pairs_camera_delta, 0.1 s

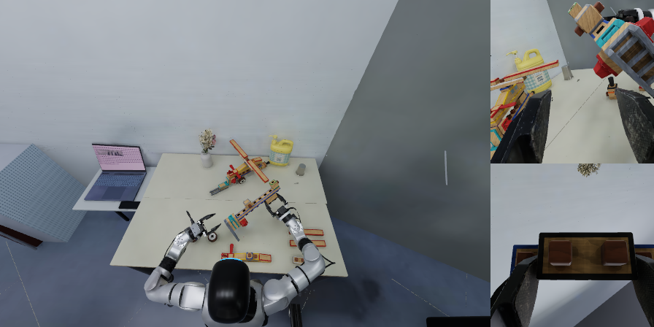R 128 174 915, -59 -72 36, -81 55 -21, 63. L -139 270 883, 85 -47 22, 52 79 -32, 51. Camera 1066, -1 -65 -76

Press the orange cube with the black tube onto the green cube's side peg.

R: position x=-23 y=+21 z=-1 rotation rx=-11.4 ry=-2.4 rz=+2.7 grip=-40 | L: position x=-18 y=+13 z=+13 rotation rx=+11.3 ry=-3.6 rz=+0.2 grip=+1
